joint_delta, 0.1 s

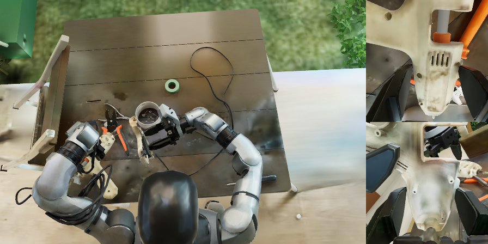R joints -79 -30 55 26 75 26 68, 250 92 149, -37 93 -4, 80 30 -53, 54. L joints -142 76 -134 -6 106 -73 40, 235 263 90, -5 9 -99, 65 76 3, 52. Camera 33 -22 976, 31 1 -95, -2 -100 -1

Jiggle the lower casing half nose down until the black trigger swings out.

R508521505526492484521459 L500500500500500500500460
